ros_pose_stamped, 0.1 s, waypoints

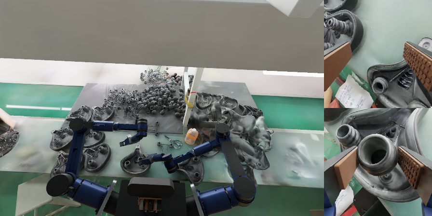R 254 128 112, 14 60 -79, 67 -64 -36, 49. L 348 249 195, 16 48 -86, 43 -82 -38, 67. Camera -78 -25 1224, 62 1 -79, 4 -100 3
right_pose: {position: {x: 0.2541, y: 0.1276, z: 0.1122}, orientation: {x: -0.889, y: -0.324, z: -0.178, w: 0.270}}
right_gripper: {position: 0.0492}
left_pose: {position: {x: 0.3483, y: 0.2487, z: 0.1950}, orientation: {x: -0.945, y: -0.197, z: -0.132, w: 0.226}}
left_gripper: {position: 0.0670}

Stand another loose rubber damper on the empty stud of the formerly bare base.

right_pose: {position: {x: 0.2417, y: 0.1161, z: 0.0972}, orientation: {x: -0.888, y: -0.331, z: -0.191, w: 0.254}}
right_gripper: {position: 0.0436}
left_pose: {position: {x: 0.3483, y: 0.2487, z: 0.1950}, orientation: {x: -0.944, y: -0.199, z: -0.133, w: 0.226}}
left_gripper: {position: 0.0688}
